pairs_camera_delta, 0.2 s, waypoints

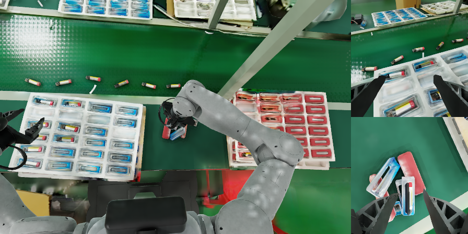R -10 19 932, -21 31 93, -82 -57 0, 46. L -510 -7 762, 21 -57 80, 92 39 3, 82. Camera 971, 14 -27 -95

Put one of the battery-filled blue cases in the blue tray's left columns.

R: position x=-2 y=+9 z=+25 rotation rx=-0.1 ry=+0.6 rz=-0.2 grip=-1
